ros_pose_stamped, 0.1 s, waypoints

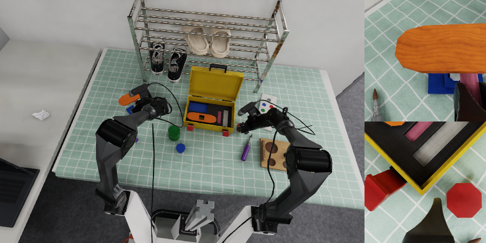R 390 -223 61, 31 29 -91, 68 -74 -1, 56. L 425 290 98, 44 60 -67, 71 -69 -14, 16. Camera -117 40 910, 50 3 -87, 11 -99 3
right_pose: {position: {x: 0.3903, y: -0.2225, z: 0.0606}, orientation: {x: -0.910, y: -0.353, z: -0.200, w: 0.081}}
right_gripper: {position: 0.0563}
left_pose: {position: {x: 0.4247, y: 0.2901, z: 0.0977}, orientation: {x: -0.852, y: -0.329, z: -0.344, w: 0.216}}
left_gripper: {position: 0.0155}

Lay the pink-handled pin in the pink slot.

right_pose: {position: {x: 0.3945, y: -0.2242, z: 0.0693}, orientation: {x: -0.909, y: -0.352, z: -0.208, w: 0.076}}
right_gripper: {position: 0.0564}
left_pose: {position: {x: 0.4246, y: 0.2893, z: 0.0985}, orientation: {x: -0.852, y: -0.328, z: -0.345, w: 0.218}}
left_gripper: {position: 0.0000}
